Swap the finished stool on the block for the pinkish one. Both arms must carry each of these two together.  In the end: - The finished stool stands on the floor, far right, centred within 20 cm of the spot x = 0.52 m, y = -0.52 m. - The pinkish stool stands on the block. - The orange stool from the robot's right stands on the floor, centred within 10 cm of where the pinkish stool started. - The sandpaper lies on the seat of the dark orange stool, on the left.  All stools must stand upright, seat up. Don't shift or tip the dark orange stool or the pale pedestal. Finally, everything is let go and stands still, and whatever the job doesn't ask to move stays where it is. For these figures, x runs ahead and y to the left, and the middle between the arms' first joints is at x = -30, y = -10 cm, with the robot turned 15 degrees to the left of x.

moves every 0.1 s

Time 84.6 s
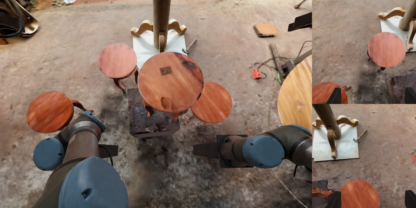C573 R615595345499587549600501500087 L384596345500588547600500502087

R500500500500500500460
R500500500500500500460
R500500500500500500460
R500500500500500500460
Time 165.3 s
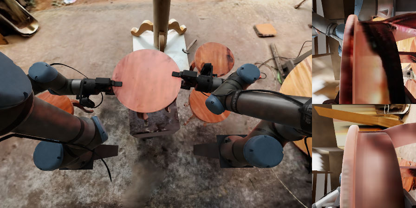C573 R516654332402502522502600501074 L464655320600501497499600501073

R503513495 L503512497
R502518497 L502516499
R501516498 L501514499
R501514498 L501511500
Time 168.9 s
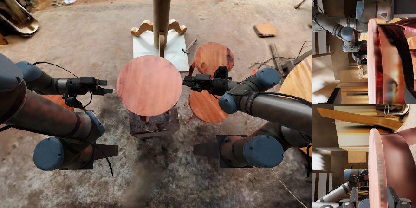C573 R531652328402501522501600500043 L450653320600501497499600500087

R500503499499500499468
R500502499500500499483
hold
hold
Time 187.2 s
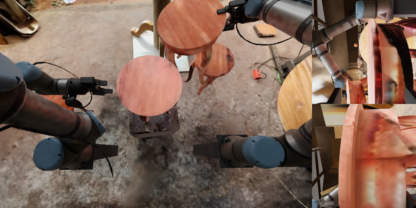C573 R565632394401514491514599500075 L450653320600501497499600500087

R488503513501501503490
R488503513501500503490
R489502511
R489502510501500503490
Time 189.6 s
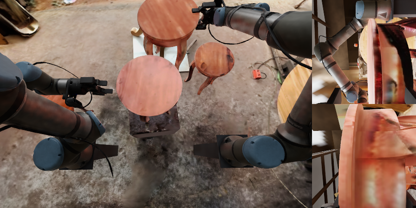C573 R541646413400499492499600499075 L450653320600501497499600500087

R488506508501501503490
R487506509501500503490
R490504508
R490505507
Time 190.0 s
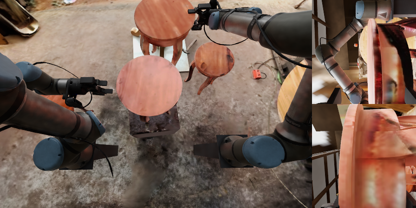C573 R537649415400496492496600499075 L450653320600501497499600500087

R490506506500501502490
R487507507501501503490
R488508507500500503490
R488508506501500503490
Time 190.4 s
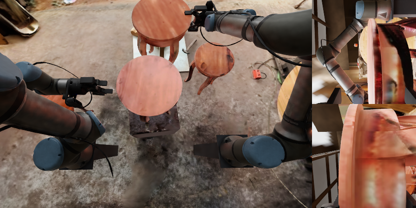C573 R533653417401493492494600498075 L450653320600501497499600500087

R488508506
R487507507501501503490
R490505506
R490506505
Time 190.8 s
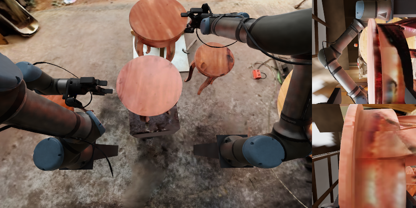C573 R529657418401491492491600498075 L450653320600501497499600500087

R490506505501500502490
R488509505
R489509505
R489509505501500502490
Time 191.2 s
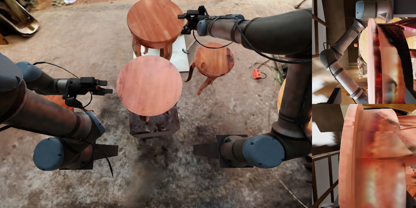C573 R525661420401490492490599498075 L450653320600501497499600500087

R489509505
R488508505
R489507504500500502490
R489507504
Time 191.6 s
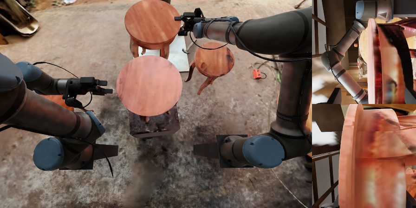C573 R522664421401489491489599498075 L450653320600501497499600500087

R490509503
R489510503
R489510503
R489509503
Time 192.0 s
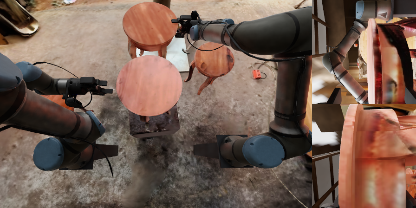C573 R518669421401488491488599497075 L450653320600501497499600500087

R489510503501500502490
R489509503
R491507503
R491507502
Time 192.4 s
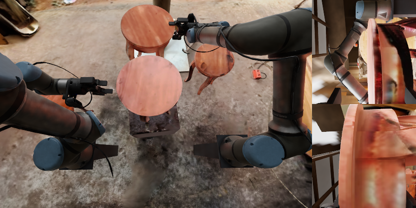C573 R515673421401487491487599498075 L450653320600501497499600500087

R491508502
R490510501
R490510502
R490511501
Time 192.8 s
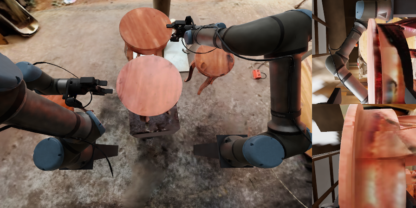C573 R511678421401487491487599498075 L450653320600501497499600500087

R489511501
R490511501
R491507502
R492507501
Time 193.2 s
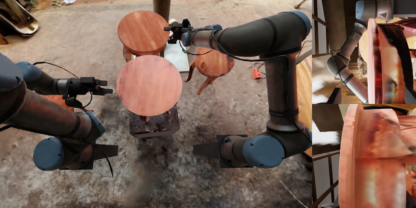C573 R508682421401487491487599497075 L450653320600501497499600500087

R491508501
R490511500
R490511501
R490511500
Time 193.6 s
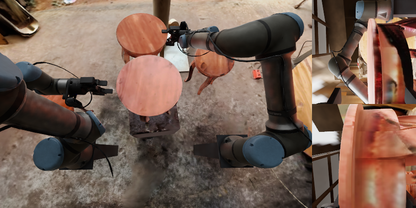C573 R505687421401487491487599497075 L450653320600501497499600500087

R490511501501499500490
R490511501
R492508501
R492508500
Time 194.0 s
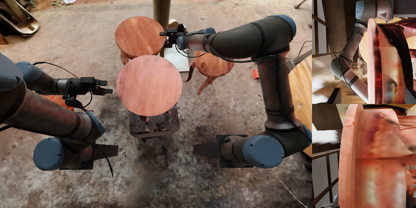C573 R502691420401487490488599497075 L450653320600501497499600500087

R491508500
R490511500
R490511500
R490511501
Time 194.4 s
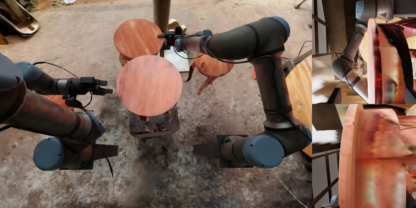C573 R499696420401487490487599497075 L450653320600501497499600500087

R490511501
R490511501
R492508501
R491508500501500500490
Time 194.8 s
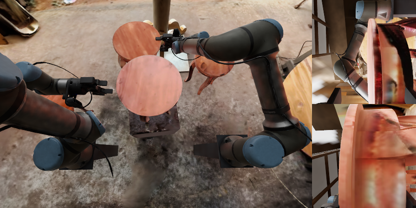C573 R496701419401487490488599497075 L450653320600501497499600500087

R491509500
R490511500
R490511501
R490511501501500500490
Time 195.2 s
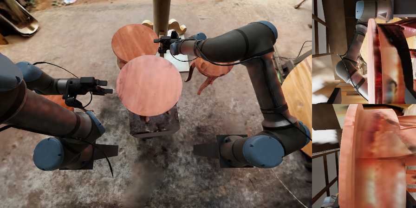C573 R493705419401488489488599497075 L450653320600501497499600500087

R489511500
R490511500
R491510500
R491510501
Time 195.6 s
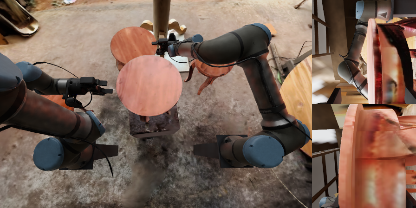C573 R490710418401488489489599498075 L450653320600501497499600500087

R490510500501499500490
R489511500
R490511500
R490512500
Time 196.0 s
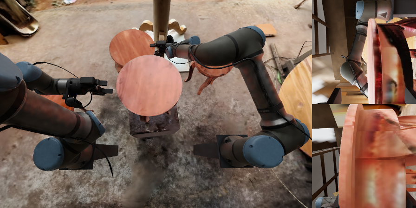C573 R486715418401489488489599497075 L450653320600501497499600500087

R490511501
R490511500
R492508501
R491508500501500499490
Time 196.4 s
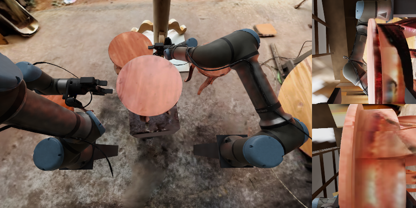C573 R483720417401489488489599497075 L450653320600501497499600500087

R491509501
R489511500
R490511500
R490511500
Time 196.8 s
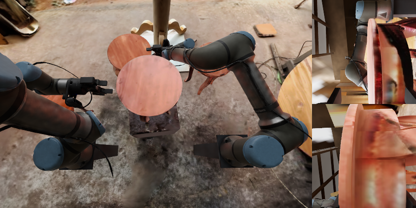C573 R480724417401490488490600498075 L450653320600501497499600500087

R490511500
R490511500
R491508500501500500490
R491508500
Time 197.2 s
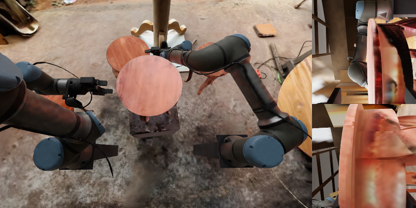C573 R477728416401490488491600497075 L450653320600501497499600500087

R491509501501500499490
R490511500
R490512500
R489512500501500500490
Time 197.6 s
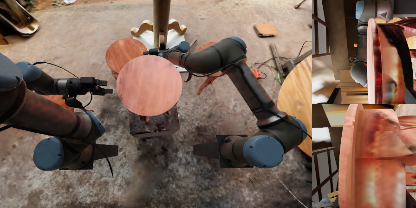C573 R474733416401492488492600498075 L450653320600501497499600500087

R489511500
R490511500501500499490
R492508500
R492509501
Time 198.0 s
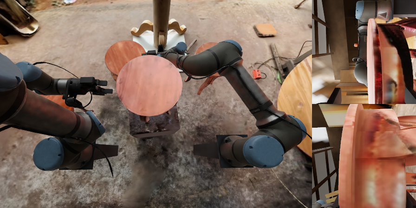C573 R471738416401493488494600498075 L450653320600501497499600500087

R492509500
R491512500502499500490
R491512500
R491512500
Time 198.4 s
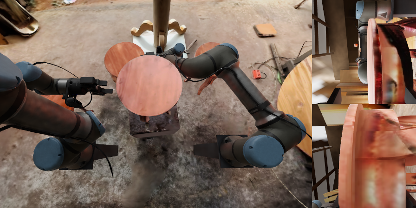C573 R468743415401494487494600498075 L450653320600501497499600500087

R491512499
R491512500
R492509501
R495510501
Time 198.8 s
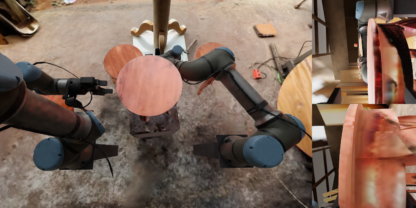C573 R466748415401494487494600498075 L450653320600501497499600500087

R497511501
R498514501
R497513501
R498509501
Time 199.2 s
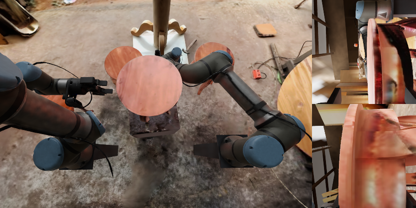C573 R466753415401494487494600498075 L450653320600501497499600500087

R498506501
R499502501
hold
R499500500500500499514
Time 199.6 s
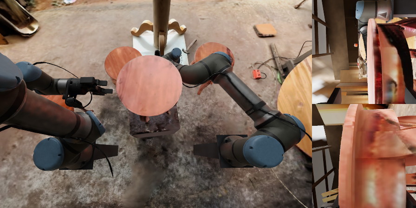C573 R465754415401494487494600499075 L450653320600501497499600500087

R499500500500500499512
R499500500500500500512
R500500500500500501508
hold
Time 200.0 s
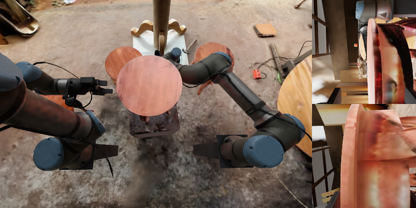C573 R465754415401494487494600499087 L450653320600501497499600500087

hold
hold
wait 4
R500504499501500495500
R500507499502500491500
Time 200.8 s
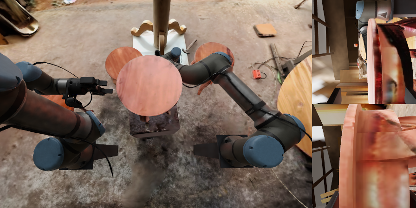C573 R465755415401497487497600499087 L450653320600501497499600500087

R506505501502500493500
R512502502
R517500503
R516496504
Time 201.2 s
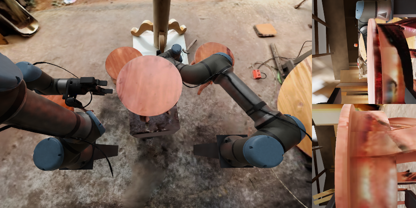C573 R469757415401502487502600500087 L450653320600501497499600500087

R514496504
R514496504
R514494505
R516494504
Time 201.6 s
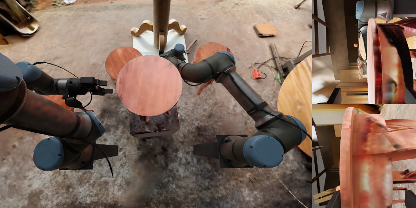C573 R475757416401502487502600500087 L450653320600501497499600500087

R515494504
R513495504
R510495504
R507477503
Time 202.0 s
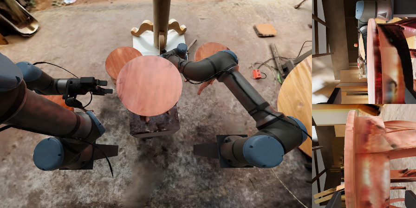C573 R479756416401502487502600500087 L450653320600501497499600500087

R504458503
R502462503
R501481503
R500497502
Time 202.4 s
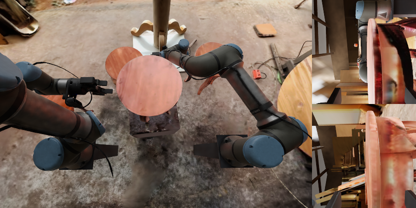C573 R480746417401501487501600500087 L450653320600501497499600500087

R500498501
R500498501
R500498501
R500498501
R500498501
R500498501
R500498501
R500498501
R500498501
R500498501
R500498501
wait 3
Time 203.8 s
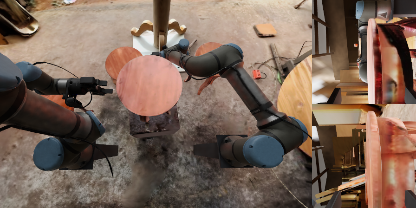C573 R480746417401501487501600500087 L450653320600501497499600500087

hold
hold
hold
hold
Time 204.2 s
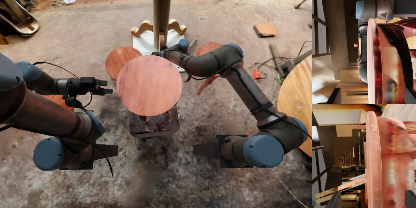C573 R480746417401501487501600500087 L450653320600501497499600500087

done
